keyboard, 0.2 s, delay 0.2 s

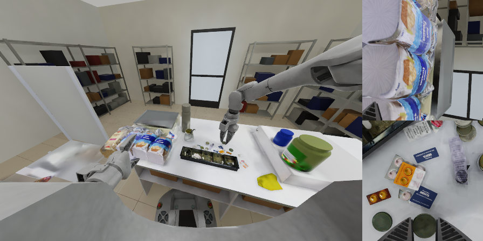R 305 525 530, 0 100 0, -63 0 77, 26. L -227 381 347, 1 36 93, -1 -93 36, 119. Base. Camera 568, -1 54 84, 100 1 0

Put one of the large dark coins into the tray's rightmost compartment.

R> d1 r11 s15 q3 x2 L> x1
